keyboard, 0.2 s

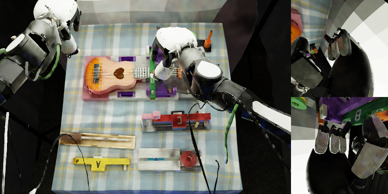R 4 774 375, -77 63 -8, 0 -12 -99, 34, tips 41 104 71, 45 49 82, 26 79 3, 39 82 -12, 57 74 -22. L -214 739 444, 39 92 -1, 0 0 100, 48, tips 22 -109 82, 23 -40 88, 19 -76 14, 35 -76 4, 52 -75 -7. Camera 869, -3 94 34, 100 3 0

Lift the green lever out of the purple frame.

R> a1 r19 s6 x34 L> z6
